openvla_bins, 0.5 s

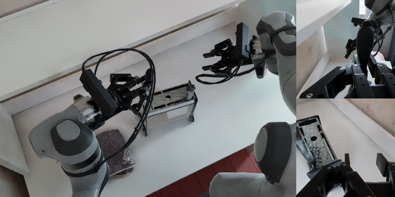R 208 -131 1108, -82 12 56, 14 -91 40, 48. L -3 -49 870, 79 -48 39, 59 76 -28, 19. Camera 1256, 0 -39 -92

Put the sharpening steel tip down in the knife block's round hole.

128 128 128 128 128 128 141 163 92 130 137 140 88 0
